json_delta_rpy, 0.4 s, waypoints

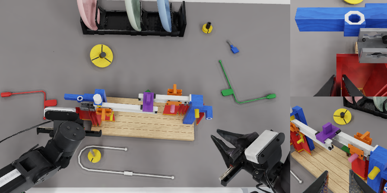R 165 -186 272, 68 63 -39, 64 -76 -12, 20. L 267 180 110, 80 -4 -61, -6 -100 -1, 4. Camera -5 9 853, 42 -4 -91, 0 -100 4

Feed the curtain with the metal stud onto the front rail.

{"right": {"position": {"x": -0.1, "y": 0.0, "z": -0.1}}, "left": {"position": {"x": 0.1, "y": -4.9, "z": 0.8}, "rotation": {"roll": -0.5, "pitch": -0.1, "yaw": -0.3}, "grip": 0.00}}
